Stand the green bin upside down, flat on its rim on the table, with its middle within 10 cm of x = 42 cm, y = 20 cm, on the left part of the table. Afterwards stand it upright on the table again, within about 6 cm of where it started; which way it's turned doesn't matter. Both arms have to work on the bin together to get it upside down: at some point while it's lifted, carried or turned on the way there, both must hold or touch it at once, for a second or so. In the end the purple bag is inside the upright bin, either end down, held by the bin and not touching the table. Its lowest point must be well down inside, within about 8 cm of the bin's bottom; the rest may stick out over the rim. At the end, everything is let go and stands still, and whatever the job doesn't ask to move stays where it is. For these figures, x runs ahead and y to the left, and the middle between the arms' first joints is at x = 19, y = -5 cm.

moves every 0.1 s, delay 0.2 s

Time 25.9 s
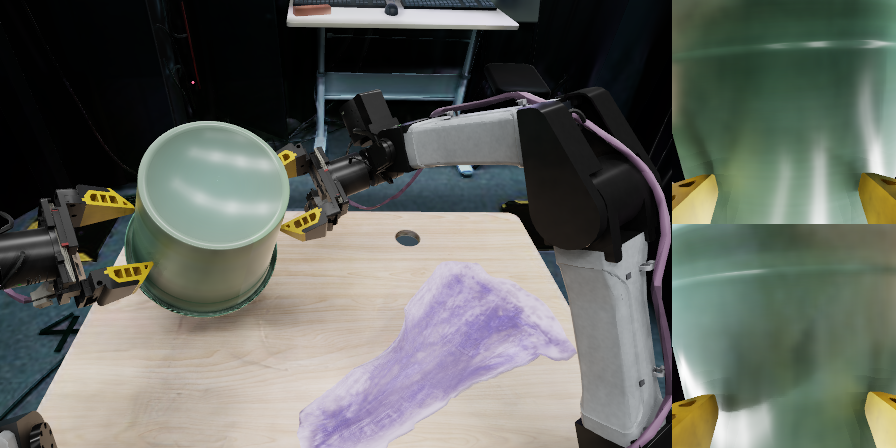C540 R483593371408518465539550423075 L447589349575526561460445573072

R503456474537492525500 L524485508534516509509
R502456474538492525500 L524482507535517509500
R503458473538493524500 L525483505536517509500
R503461471538493522500 L525483503537518509500
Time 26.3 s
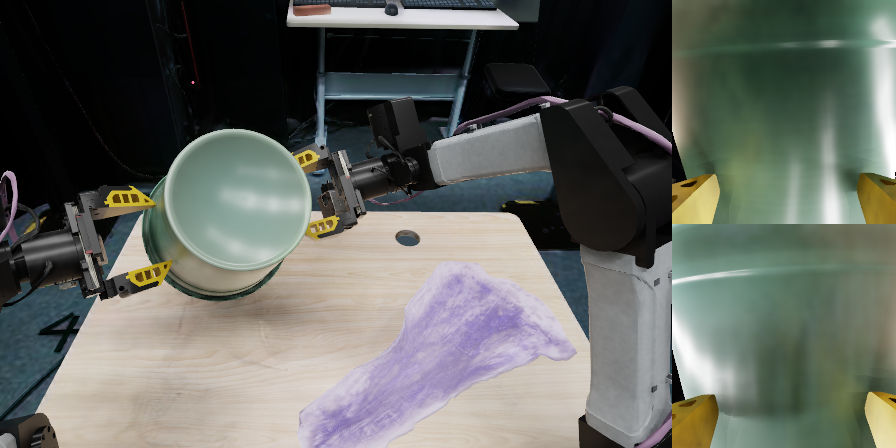C540 R489592372405514472530569434075 L452590352579518559470428562071

R502461471537492521500 L525482501537517509500
R497460471532491518500 L521480499533515508500
R495462471530491517500 L520480497532515507500
R494465470528491515500 L520481496530515507500
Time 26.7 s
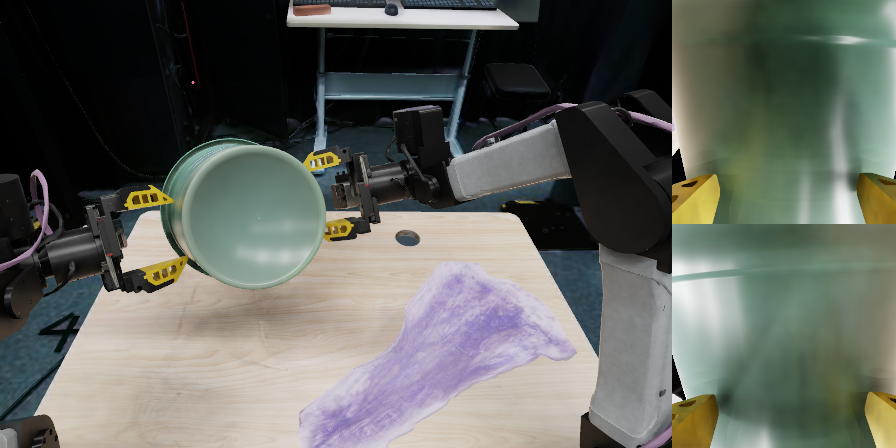C540 R494592373403510479520584450075 L456591355583512555479416550071

R496468469527491514500 L521483495529516507500
R494469469525491513500 L520483492526515507500
R494470469525490513500 L520483492528515507500
R494471469526490513500 L521484492528516507500
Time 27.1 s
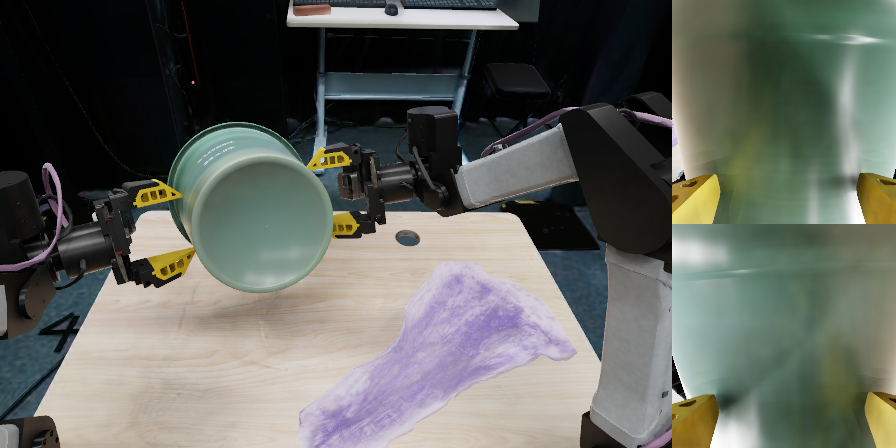C540 R496591374402507482514591461075 L458590357584508553484410540071

R494473469523490511500 L520485492526515506500
R491473468519490509500 L518485490522514505500
R488472468516490508500 L516484488519512504500
R488473468514490507500 L515485488517511503500
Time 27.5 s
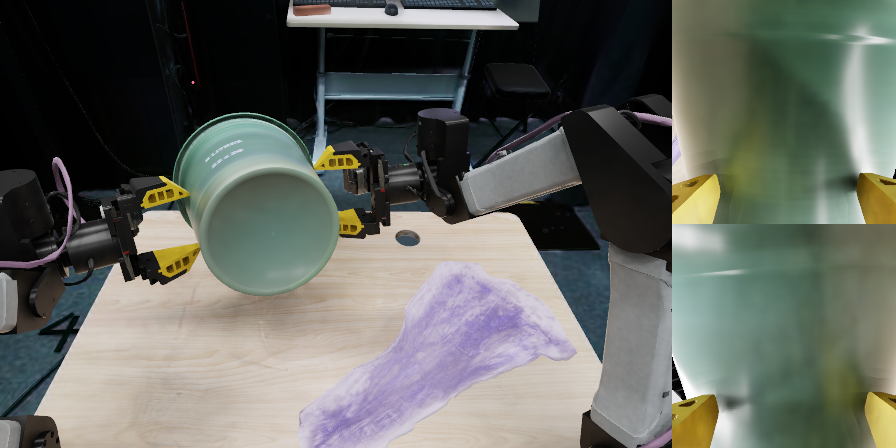C540 R499590374401505483509596474075 L460590358587505549490405528071

R487474468513490507500 L515486489515511503500
R487475468512490506500 L515487489515511503500
R487476468512490506500 L514488489514511503500
R487476468511490506500 L514488489513511503500
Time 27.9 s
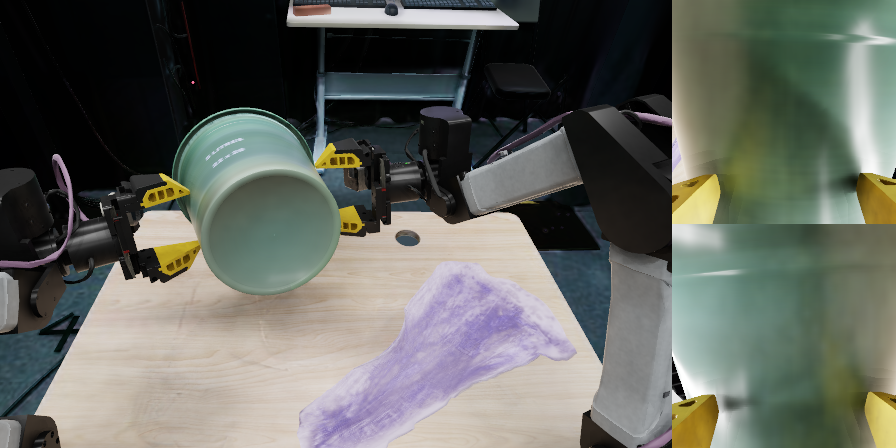C540 R499589374401504483508597477075 L460589358587504549491404525071

R487476468511490506500 L514488489513510503500
R487476468511490506500 L514488489513510503500
R487476468511490506500 L514488490513510502500
R490477469515491507500 L517488491518512504500
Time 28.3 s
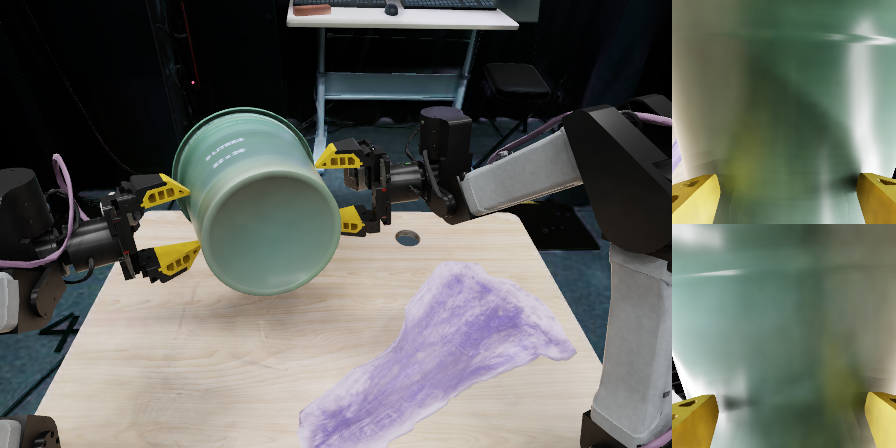C540 R499589374401504483508597478075 L460589358588504548491403524071

R493478469520492509500 L519488493523514506500
R496479470527492511500 L521489495529516508500
R497477470532492513500 L522487496535517510500
R497474471537492514500 L522483497540518511500
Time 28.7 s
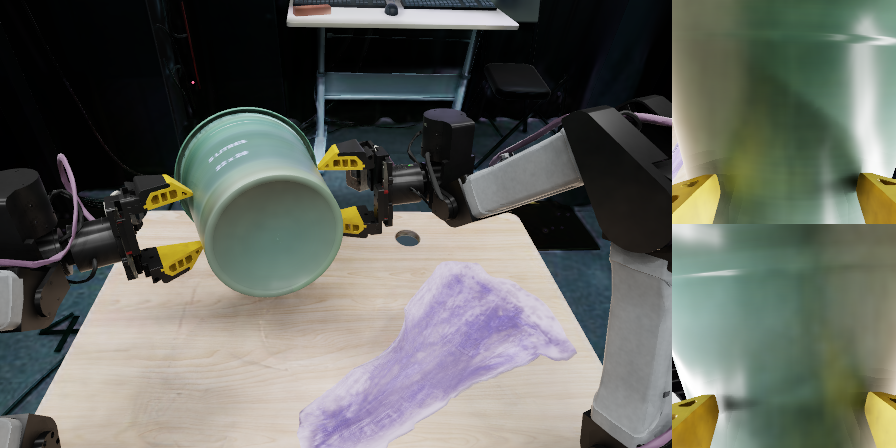C540 R500590374401504484506598481075 L461590358589504546493402521071

R497473472540492515500 L522481498543518511500
R495474472541492515500 L521483497543517511500
R494476473542492514500 L520485496542517511500
R491477473542492514500 L518487494541515511500
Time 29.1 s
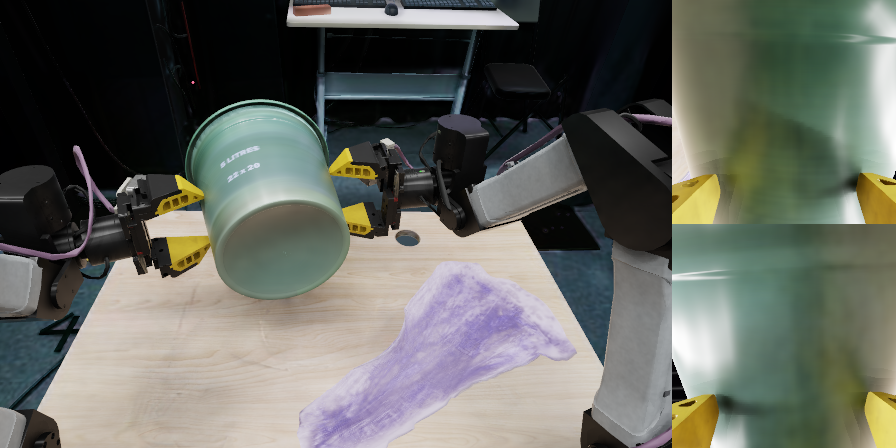C540 R504590374401501486500600503075 L463591361592501539502400500071

R490480474541492513500 L517490495539514511500
R488483474541492513500 L515491495538512511500
R487485475540493512500 L514492496538511511500
R486486475539493512500 L513492498538510511500
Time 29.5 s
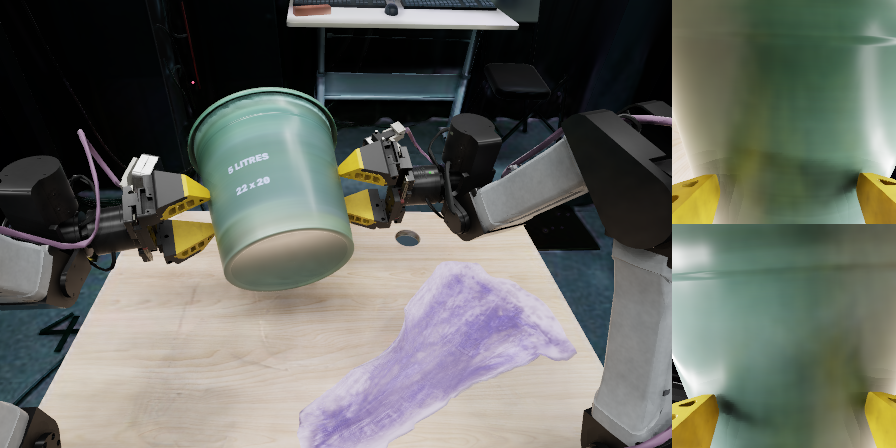C540 R506587374401498486493594533075 L465589361595500531509405470071

R485487477538494512500 L511491500538508510500
R484489478537494511500 L510491501539506510500
R482490479536494511500 L508490502539505510500
R481491480535494511500 L507490504540504510500
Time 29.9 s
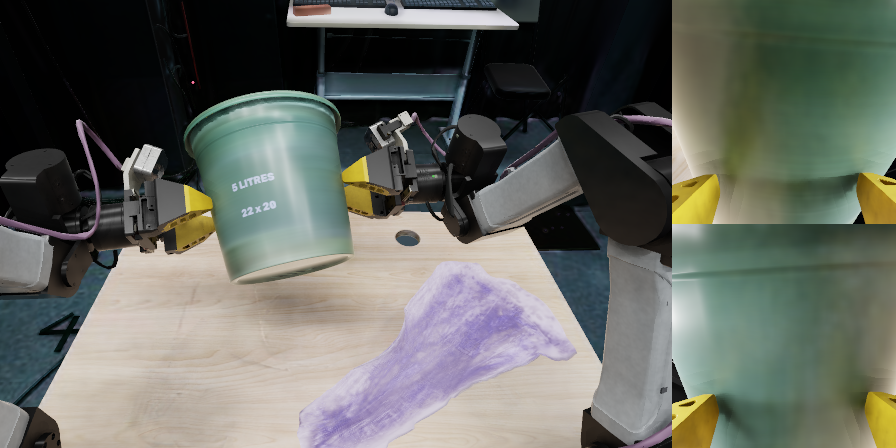C540 R506586373402496483487579559075 L466589360597501523514417446071

R479493481535494511500 L505490505541503510500
R478498481535494510500 L503494507542503511500
R477502481535495509500 L502498507542503511500
R476509482535495509500 L501504507543503512500
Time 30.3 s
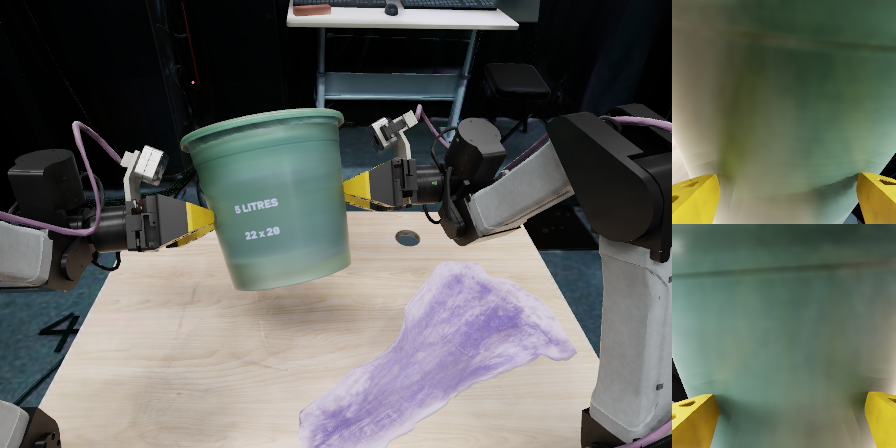C540 R506587372402496480482560578075 L466591359598503521518434427071

R476515482534495509500 L501510506542503512500
R476522483533496508500 L501517506541504512500
R476526484533497508500 L502522506541505513500
R476530484530497506500 L502526505538505512500
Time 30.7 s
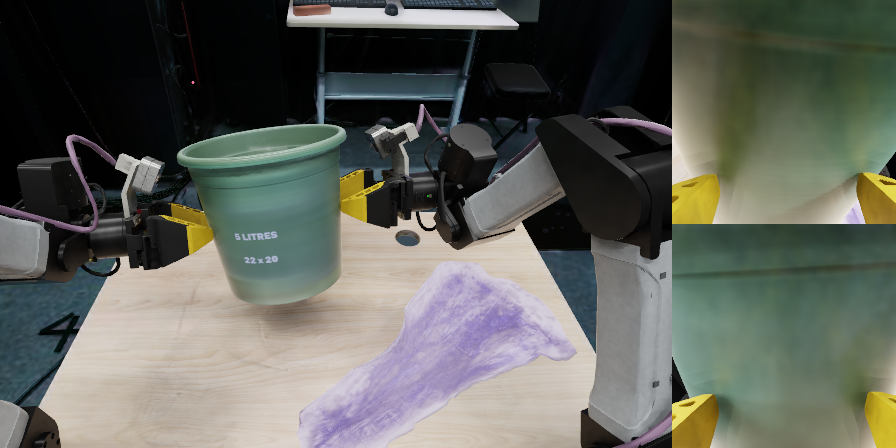C540 R505592372403497477478533592075 L464596360597507522522459412071

R477536484527498505500 L503529504535506511500
R478535483520498503500 L504525504529506508500
R479532483515499502500 L504520503524506506500
R480528483510499501500 L505513503520507504500
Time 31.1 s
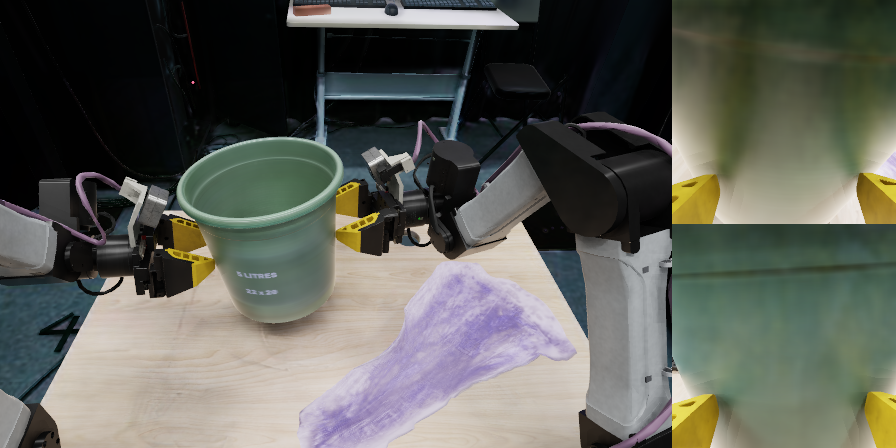C540 R503602372403500476476509597075 L463608361597512523525482405071

R480526483507499500500 L506510502517507503500
R481523484505499499500 L507507503515507502500
R482519484504499499500 L507503504515507501500
R483515485503499499500 L508498505515507499500
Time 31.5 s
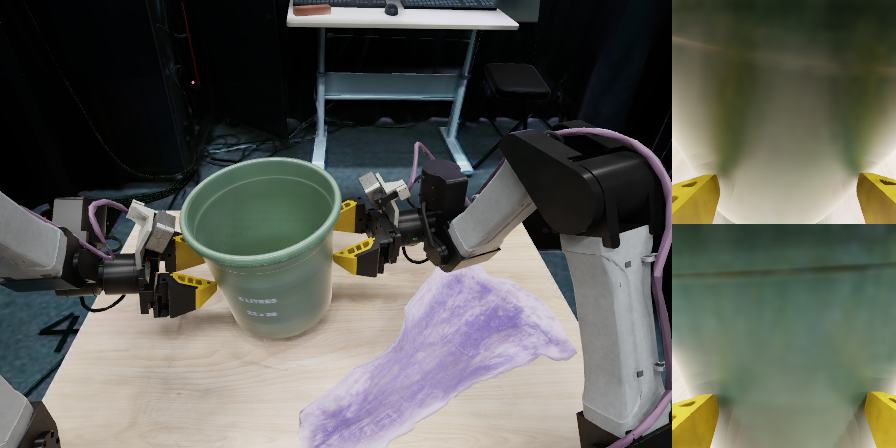C540 R502611371403502476476501597075 L462617360596517523525489404071

R483514485503499499500 L508498504514507499500
R485511487 L507496503512506498500
R487507488501500499500 L507494502511505498500
R490505490 L505493502509504498500
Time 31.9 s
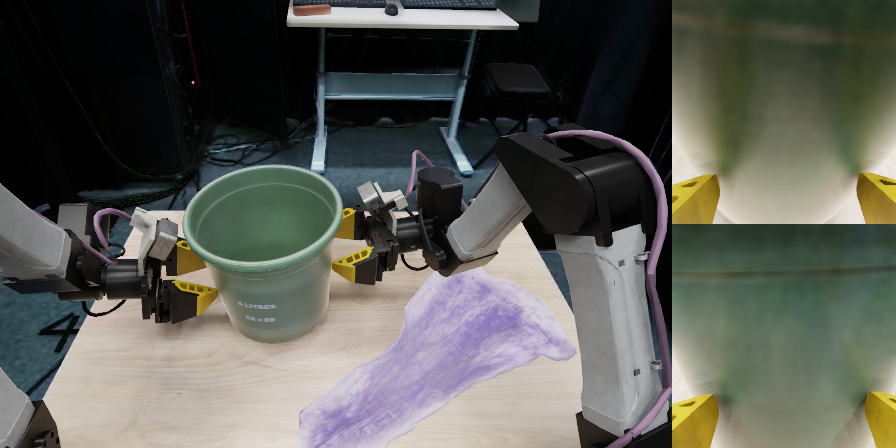C540 R502614371403503476476500597075 L462620361595519523525493403071

R492505493499501499500 L504494502507504498500
R498507495499502499514 L498493501507503498514
R504510497498502499506 L492492500506503498509
R511508500499504499514 L486492499506500498518
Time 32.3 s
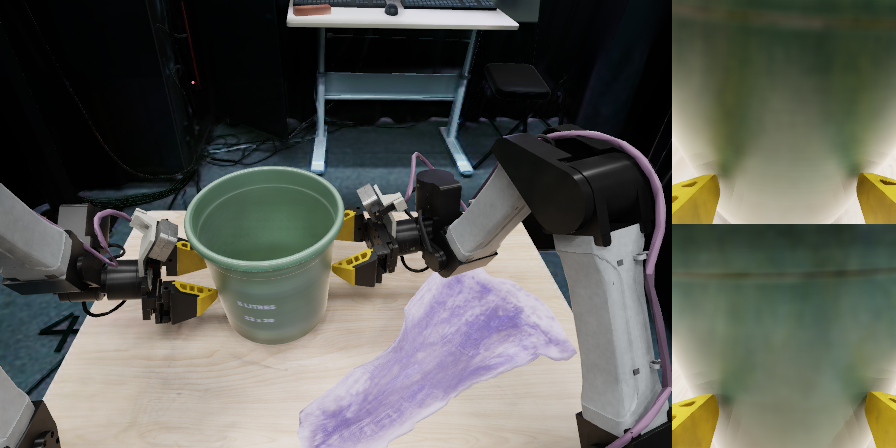C540 R502615371403503477477500597078 L462620361595519523525493403073

R517506502500506499510 L481492499507496498512
R523497505499509498507 L482484492506494500508
R526488507497512497500 L484472487506493502500
R526478508497514496500 L486460485506493504500
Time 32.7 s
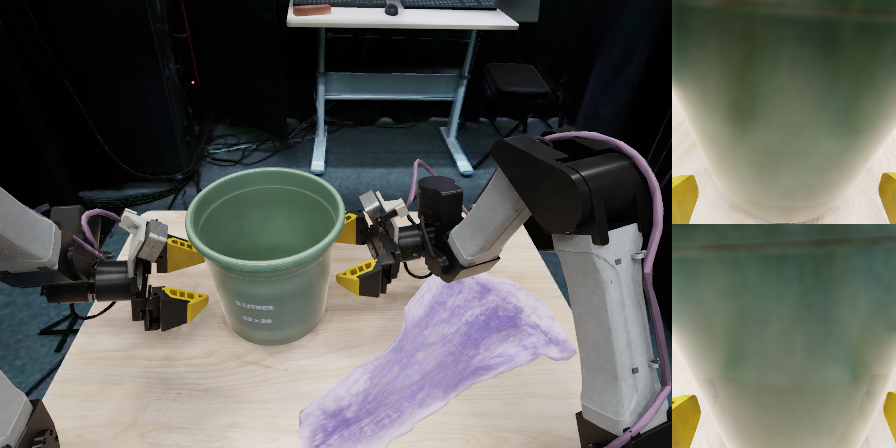C540 R505619371402504479479503598094 L457620360595519526528491404093

R524470509499515496500 L486458484504492506500
R523472509499515496500 L486464484500491506500
R523478509497515495500 L490463486499492507500
R524482508495516494500 L493460488499492508500
